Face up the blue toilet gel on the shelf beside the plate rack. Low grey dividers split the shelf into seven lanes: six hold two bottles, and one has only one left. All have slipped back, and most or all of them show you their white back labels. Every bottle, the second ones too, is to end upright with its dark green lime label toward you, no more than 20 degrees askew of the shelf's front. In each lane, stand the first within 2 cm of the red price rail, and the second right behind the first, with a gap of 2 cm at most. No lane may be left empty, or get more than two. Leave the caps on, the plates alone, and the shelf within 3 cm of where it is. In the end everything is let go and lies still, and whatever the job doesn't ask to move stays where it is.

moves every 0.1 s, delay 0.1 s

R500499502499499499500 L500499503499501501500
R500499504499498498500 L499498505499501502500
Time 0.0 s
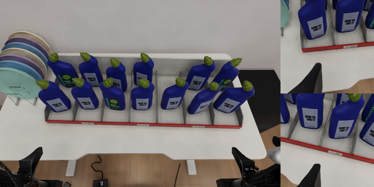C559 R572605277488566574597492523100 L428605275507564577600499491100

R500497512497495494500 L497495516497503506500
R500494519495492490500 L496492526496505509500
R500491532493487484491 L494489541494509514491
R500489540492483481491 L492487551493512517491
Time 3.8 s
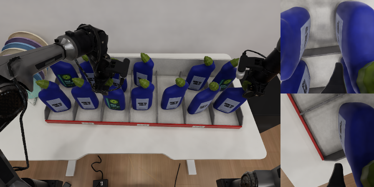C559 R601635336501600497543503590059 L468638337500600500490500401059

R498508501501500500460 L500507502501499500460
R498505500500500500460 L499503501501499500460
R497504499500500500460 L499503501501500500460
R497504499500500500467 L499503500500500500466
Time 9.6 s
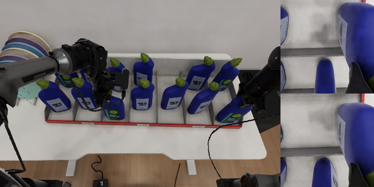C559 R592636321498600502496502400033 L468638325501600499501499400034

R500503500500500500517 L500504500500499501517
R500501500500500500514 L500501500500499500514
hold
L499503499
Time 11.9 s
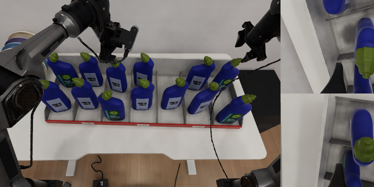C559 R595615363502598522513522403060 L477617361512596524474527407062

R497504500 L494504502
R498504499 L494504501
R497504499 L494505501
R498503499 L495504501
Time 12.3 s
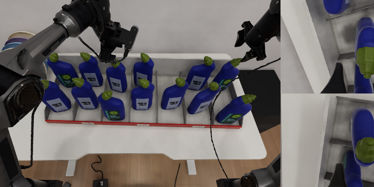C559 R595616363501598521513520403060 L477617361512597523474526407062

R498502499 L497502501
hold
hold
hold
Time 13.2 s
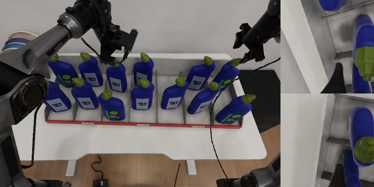C559 R594620363500599517515517403060 L476624361508598519473521406062

R500544497489498502500 L501547503492500504500
R500541498490499502500 L501540504494500503500
R500533498493499501500 L501523503497500501496
R501524500495500500500 L502511503
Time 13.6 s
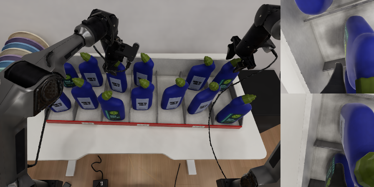C559 R594634362498600505516505401060 L475638361503600509473510404061

R501513501498500500496 L500502497499500500484
R501507501 L498500491498500500486
R501502502501500500460 L498500491498500500460
R501500502501500499460 L499499494499500500460
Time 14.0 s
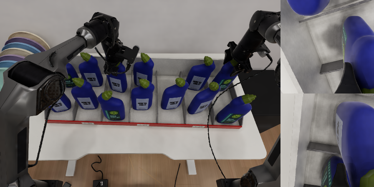C559 R594637361497600502516503401042 L475639360503600508472509404035

R501500501501500500460 L501498496500500499466
R501500501501500499467 L501498496500500499466
R501500501501500499467 L501498496500500499466
R501500501500500500467 L501498497
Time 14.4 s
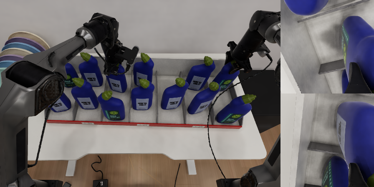C559 R594637361497600502516503401034 L475639360503600509472509404034

R501492499502500500490 L501491495
R501484497 L502484493501500499490
R500483495503500499490 L502482489
R499481494503500499490 L503481487
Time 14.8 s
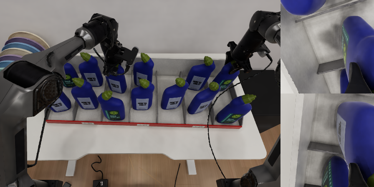C559 R593637361497600502516503401034 L474639358502600507472507404034

R499481497503500499490 L504481492502500497490
R501481501504500499490 L505481499503500497490
R501481503505500499490 L506482504504499497490
R501481504505500499490 L506482505505499497490
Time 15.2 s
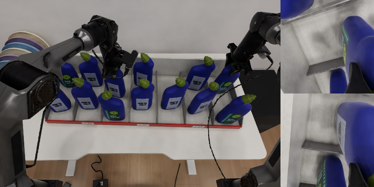C559 R593637359497600501516502401034 L474639354501600504471504404034

R501482504504500499490 L506481506505499496490
R501482505504500499490 L506481506505500496490
R501484505504500499490 L506484505504500497490
R501488504503500499490 L505489505503500498490
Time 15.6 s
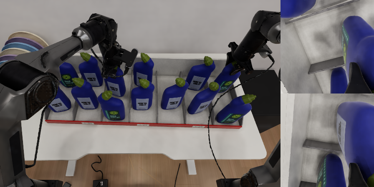C559 R593634359497600503516504401034 L474636355503600507472507404034

R501493502 L503494503
R501497501 L501498501
hold
hold
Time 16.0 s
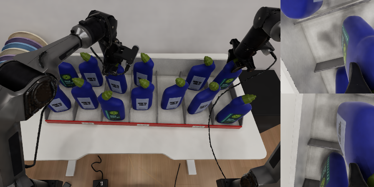C559 R593632360497600505516505401034 L475635356504600508472509404034

hold
hold
R501502499 L500501500500494500490
R500503498 L500502500500488499490
R500503495499502500490 L500502499499469498490
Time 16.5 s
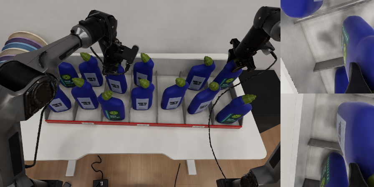C559 R593632360498600505516505401034 L475635356504600508477509403034

R499504491498503500490 L499502497498454497490
R498504485497504500490 L498502494497439497490
R498503481496505501490 L495502493497432497490
R499503478497505501490 L493503491497428497490
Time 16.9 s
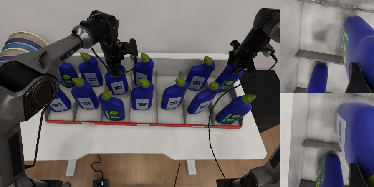C559 R593633356498600502513502401034 L476635354502600508537506407034

R499503476498505500490 L490503490497427497490
R498503475499505500490 L488503488497427497490
R499503476500505500490 L488503488497428497490
R500503477500505500490 L488503488497428497490
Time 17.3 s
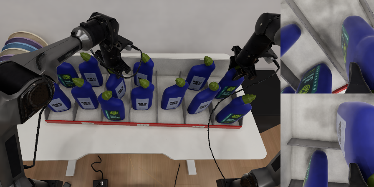C559 R592632348498600500509500400034 L475634350499600504593502464034

R501504478500505500490 L488504488497427498490
R502504478500506500490 L488505488496427498490
R503504478500506500490 L488505487496427498490
R503504479500506500490 L488505485496427499490
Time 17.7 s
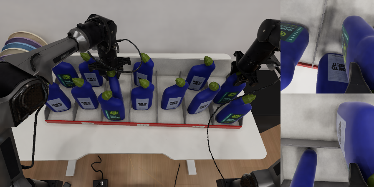C559 R591632342498600500505501400034 L473634346498600501590501544034

R503505481500506500490 L489505483495426499490
R502505483500506501490 L492505483496430499490
R502505485500506501490 L494505483496433499490
R502506488500505501490 L495507486497451499490
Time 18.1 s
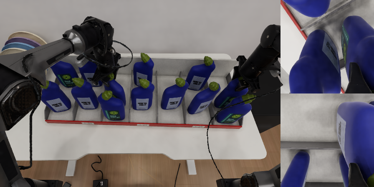C559 R592632336498600501500501400034 L471634341499600497531504595034

R502508491499504501490 L497509489498466500490
R501512494499503501490 L498512494499483500490
R501514496 L498515496499492500490
R501513496 L498512497
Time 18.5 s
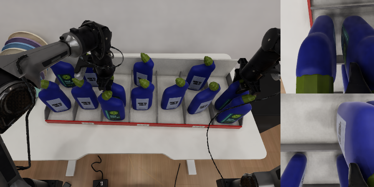C559 R592633335498600501499501400034 L471636339500600496503504600034

R501511496 L498509497
R501509496 L498507498
R501508496 L498506498
R501508496 L498506498
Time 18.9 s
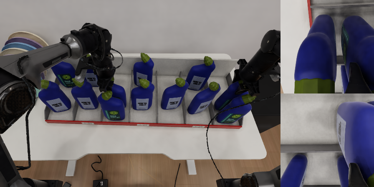C559 R592634335498600502498502400034 L471637339500600496502504600034

R500507496 L498505498
R500506497 L498504499
R499503499 L499502500
L499502500
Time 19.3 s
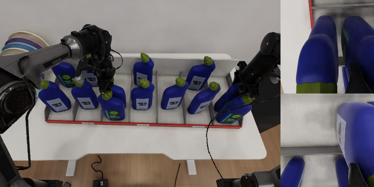C559 R592636334498600500497500400034 L471638339500600496502504600034

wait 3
R500503501 L499505500
R500505501 L499508500
R500505501501500499514 L499507500500500501514
R500503500500500499510 L499504500500501501510
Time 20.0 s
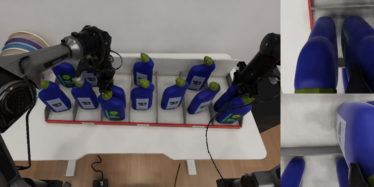C559 R592637334498600501497501400035 L470640339500600496502504600035

R500502499500500500508 L500501500500501500508
R499503498 L500503500
R500503498 L499505499
R499503497 L499505499
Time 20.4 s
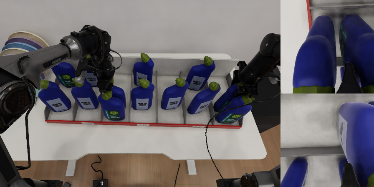C559 R592636335498600502496502400044 L471638339501600497501503600044

R499495497 L499498498
R499488496 L498490497498500502500
R499470497498499500508 L498472497501500500508
R499456496498499500508 L498457496505500498508
R498452496501498499513 L496452497508500496513
R496455495504497499510 L495453497509500496509
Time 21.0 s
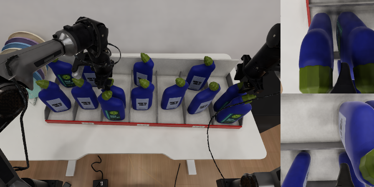C559 R592625335498600504496504400055 L470627340504600503501497600055

R480469496503490499505 L478468497506499499500
R464480498502483499500 L461481498503497502500
R450493499499478499500 L446496498499496504500
R446501499498477499500 L440506497496495505500
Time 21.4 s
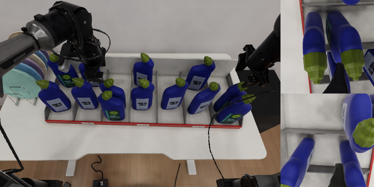C559 R583616336498600509509509401060 L462617340506599510497490599059

R455505497496479499500 L448510496495496505500
R465507496496481499500 L458510496495497505500
R480507496496487498500 L475507496496499503500
R492506497496493498500 L487505495497501503500
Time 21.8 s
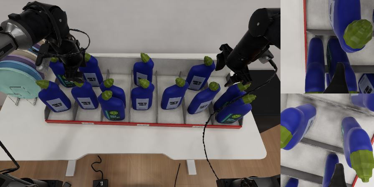C559 R570617336496600508528508404060 L448619341503600507492494599059

R498506497497497498500 L493503495498501502500
R500505497497498499500 L495503495498501502500
R500504497497498499500 L495503495498501502500
R500504497497498499500 L496503495498501502500
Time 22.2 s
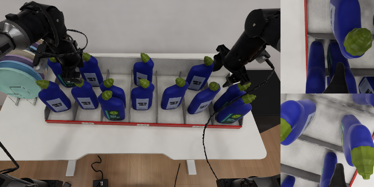C559 R570617335496600507529507405060 L447620340503600506492494600059

R500503498498498499500 L496502496
R500502499 L497501498
hold
hold
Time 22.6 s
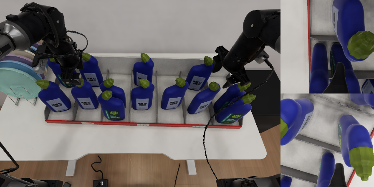C559 R570618335497600505531506405060 L447620339502600505493495600059

hold
hold
R500510499499500500500 L500510500499500500500
R500520500 L500520500497501501500
R500536500497500500500 L500536501496502501500
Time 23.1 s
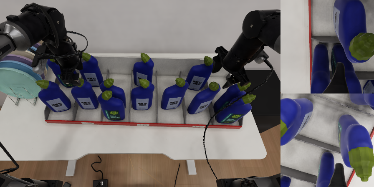C559 R570620334497600503531504405060 L446622338501600503494497600059

R500547501497500500500 L501548503495502502500
R500546501 L501548504496501501500
R500540502 L501542504
R499525502501500500495 L501528505501500500495
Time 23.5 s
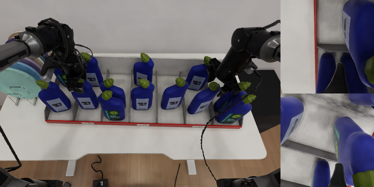C559 R570634334498600499531500405060 L446636338499600498495502600059

R499514502501500500495 L501517505501500500495
R500506502501501500460 L501509504501500500460
R500504501501501500460 L501506503501500500460
R500503500501501500460 L501505503501500499460
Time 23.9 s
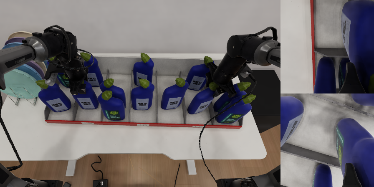C559 R570637335498600500531501405034 L446639338499600499496501600034

R500503499501501500467 L501505502500500500467
R500503499501501500467 L501505501500500500467
R500503499501501500467 L501505501500500500467
R500495499 L501497500
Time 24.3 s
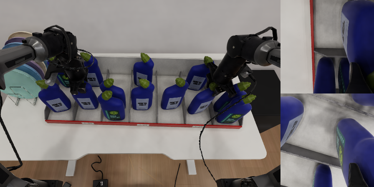C559 R570637334498600500531501405034 L446639338499600499496501600034

R500488499 L502489500
R501486497 L502487498
R501484496 L503485497
R501484496 L502486497
R501484499 L502486497
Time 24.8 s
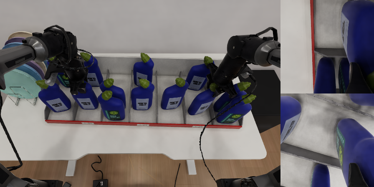C559 R570637333498600498532499405034 L446639338499600497496503600034

R500485502503501501490 L503486499
R500486503504501501490 L503486501
R500486503504501501490 L503486501
R500486504504501501490 L503486501
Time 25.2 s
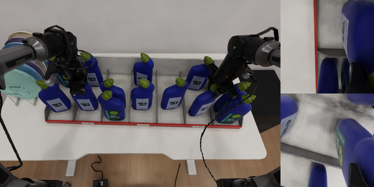C559 R570636332498600498532499405034 L446639337499600496496504600034

R499489504503500501490 L503487502503500499490
R499492503 L502489503503499499490
R499495503 L501492504503499499490
R499497503 L501495503
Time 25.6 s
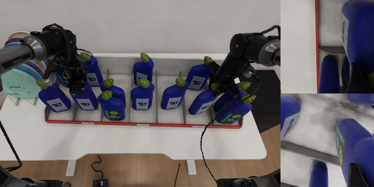C559 R570634333498600500532501405034 L446636337499600498496502600034

R499498503 L500498502
hold
hold
hold
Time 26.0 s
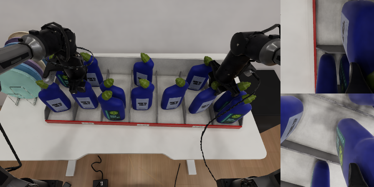C559 R570633333498600501532502405034 L447635337499600499495501600034

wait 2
R500501500500495499490 L500499499500506500490
R500501500500490499490 L500498498499512500490
R499501501499474498490 L500498494499529501490
R497501502499461498490 L500499491499544502490
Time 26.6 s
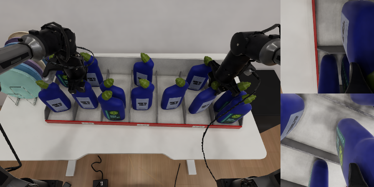C559 R570633333497600501541502409034 L446635337499600498507502600034

R496501500499449498490 L499500487499558503490
R495502498499443497490 L497503484499566503490
R493503496499440497490 L494504484500569503490
R492503494499439497490 L493503487501570502490
